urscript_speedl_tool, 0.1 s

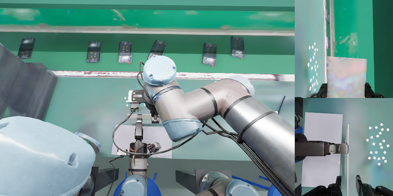R 28 590 195, 1 100 0, 1 0 100, 29. L -37 663 189, 3 0 100, 3 -100 0, 67. Camera 765, 0 92 40, 100 0 0

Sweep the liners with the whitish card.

speedl(in_tool([0.001, 0.003, -0.003, -0.01, 0.02, 0.02]), a=5) # right
rq_move(168) # right
speedl(in_tool([0.003, -0.001, 0.001, 0.00, 0.00, 0.00]), a=5) # left
rq_move(177) # left
